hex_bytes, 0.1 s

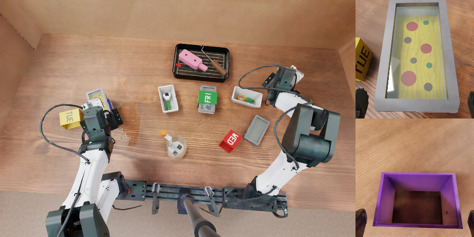R 473 781 459, 55 65 53, 70 0 -72, 91. L -290 756 307, -31 65 69, 91 0 40, 94. Camera 858, 1 93 37, 100 -1 0

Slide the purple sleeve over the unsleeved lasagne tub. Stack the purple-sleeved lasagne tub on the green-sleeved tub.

7F080282280080080008C7F380381E800800800000
